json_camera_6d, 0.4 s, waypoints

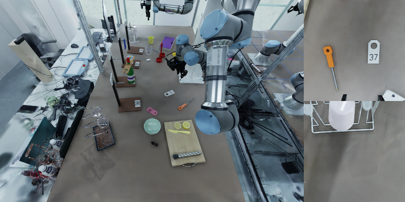R -58 -1125 1774, -7 55 83, -25 -81 52, 88. L 224 -206 1031, 14 51 85, -46 -72 51, 49. Camera 996, 2 -59 -80
{"right": {"position": [-0.058, -1.125, 1.774], "rotation": [-0.966, 0.174, -0.193, -0.251, -0.815, 0.523], "gripper": 0.088}, "left": {"position": [0.224, -0.206, 1.031], "rotation": [-0.875, 0.465, -0.136, -0.464, -0.722, 0.514], "gripper": 0.049}}

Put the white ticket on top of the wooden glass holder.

{"right": {"position": [-0.058, -1.125, 1.774], "rotation": [-0.966, 0.174, -0.193, -0.251, -0.815, 0.523], "gripper": 0.088}, "left": {"position": [0.214, -0.152, 1.195], "rotation": [-0.873, 0.412, -0.262, -0.488, -0.707, 0.512], "gripper": 0.061}}
